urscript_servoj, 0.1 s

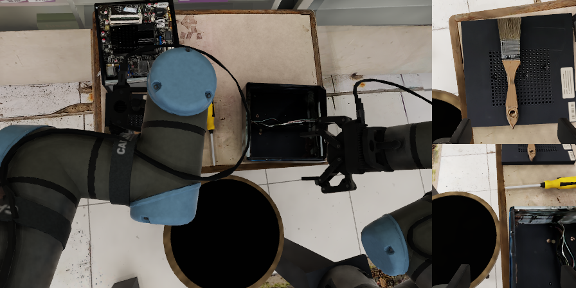R joints -82 -80 -145 -32 121 -65, 351 -249 111, 13 56 -82, 97 -24 0, 88. L joints -110 -105 -107 -59 96 -93, 471 24 102, 3 12 -99, 96 -29 -1, 87. Camera 358 23 730, 10 -15 -98, -24 -96 13
servoj([-1.4339, -1.4001, -2.5262, -0.5627, 2.1205, -1.1338]) # right
rq_move(0) # right
servoj([-1.9182, -1.8380, -1.8647, -1.0339, 1.6770, -1.6307]) # left
rq_move(2) # left

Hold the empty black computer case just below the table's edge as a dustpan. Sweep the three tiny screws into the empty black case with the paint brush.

halt
